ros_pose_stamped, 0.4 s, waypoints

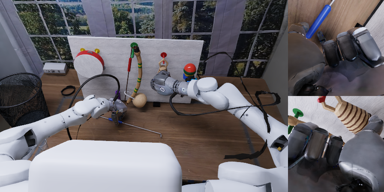R 648 -130 270, 97 -7 -25, -8 -100 -3, 81, tips -57 -123 227, -53 -218 227, -17 -149 123, 4 -150 118, 19 -160 112. L 604 100 9, 4 27 -96, 95 -32 -5, 23, tips -67 143 223, -67 175 223, -34 144 125, -13 145 122, 3 153 114. Camera -144 -37 954, 71 0 -71, 0 -100 0
right_pose: {position: {x: 0.6481, y: -0.1298, z: 0.2701}, orientation: {x: 0.789, y: -0.039, z: 0.613, w: 0.013}}
right_gripper: {position: 0.0806}
right_thumb: {thumb_x: -0.0570, thumb_y: -0.1230, thumb_z: 0.2269}
right_index: {index_x: -0.0533, index_y: -0.2184, index_z: 0.2274}
right_middle: {middle_x: -0.0167, middle_y: -0.1487, middle_z: 0.1228}
right_ring: {ring_x: 0.0038, ring_y: -0.1498, ring_z: 0.1178}
right_little: {little_x: 0.0189, little_y: -0.1599, little_z: 0.1117}
left_pose: {position: {x: 0.6040, y: 0.1002, z: 0.0095}, orientation: {x: -0.807, y: -0.575, z: -0.094, w: 0.097}}
left_gripper: {position: 0.0232}
left_thumb: {thumb_x: -0.0672, thumb_y: 0.1433, thumb_z: 0.2228}
left_index: {index_x: -0.0666, index_y: 0.1751, index_z: 0.2229}
left_middle: {middle_x: -0.0345, middle_y: 0.1442, middle_z: 0.1245}
left_ring: {ring_x: -0.0126, ring_y: 0.1446, ring_z: 0.1218}
left_little: {little_x: 0.0033, little_y: 0.1525, little_z: 0.1136}

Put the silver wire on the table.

right_pose: {position: {x: 0.6481, y: -0.1297, z: 0.2699}, orientation: {x: 0.789, y: -0.040, z: 0.613, w: 0.014}}
right_gripper: {position: 0.0827}
right_thumb: {thumb_x: -0.0570, thumb_y: -0.1233, thumb_z: 0.2270}
right_index: {index_x: -0.0530, index_y: -0.2177, index_z: 0.2275}
left_pose: {position: {x: 0.6009, y: 0.1003, z: 0.0044}, orientation: {x: -0.807, y: -0.575, z: -0.094, w: 0.097}}
left_gripper: {position: 0.0131}
left_thumb: {thumb_x: -0.0648, thumb_y: 0.1476, thumb_z: 0.2211}
left_index: {index_x: -0.0654, index_y: 0.1723, index_z: 0.2221}
left_little: {little_x: 0.0033, little_y: 0.1526, little_z: 0.1135}
